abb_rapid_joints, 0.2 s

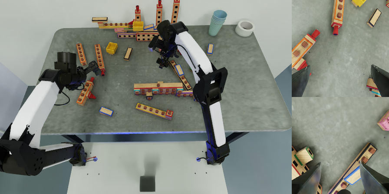R joints 25 131 135 -79 1 -38, 456 -102 140, 21 7 -97, 87 -47 16, 52. L joints -7 70 62 -42 2 -35, 336 255 185, 60 -12 -79, 34 -86 38, 86. Camera -125 -9 823, 48 1 -88, -1 -100 -1
T_ROB_R: MoveAbsJ [25.3,130.6,134.9,-79.2,1.4,-38.0], vmax, fine, tool0;
T_ROB_R: g_MoveTo 52.1;
T_ROB_L: MoveAbsJ [-6.9,70.4,61.9,-42.1,2.4,-34.6], vmax, fine, tool0;
T_ROB_L: g_MoveTo 86.4;

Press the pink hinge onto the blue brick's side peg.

T_ROB_R: MoveAbsJ [22.8,128.9,130.0,-68.6,-1.5,-31.5], vmax, fine, tool0;
T_ROB_R: g_MoveTo 51.9;
T_ROB_L: g_MoveTo 86.1;
